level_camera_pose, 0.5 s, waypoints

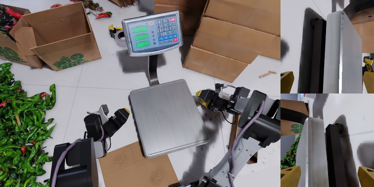R 287 818 388, -76 36 55, 44 90 1, 71. L -100 793 278, 55 44 71, 48 -86 17, 86. Camera 896, -2 89 45, 100 2 0
R572704347424536555544590501071 L475698320555544571548414517086

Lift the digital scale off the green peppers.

R569705349420526554532595502072 L477703332562533571533407514072
